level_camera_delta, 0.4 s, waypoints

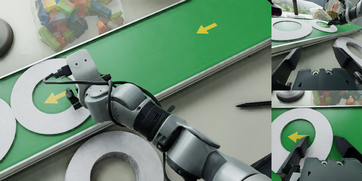R -120 625 381, -37 66 65, 87 0 50, 66. L -239 622 142, 7 28 96, 98 -19 -2, 83. Camera 673, 0 86 51, 100 0 0

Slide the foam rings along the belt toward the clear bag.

R503487502501500500500 L500500500
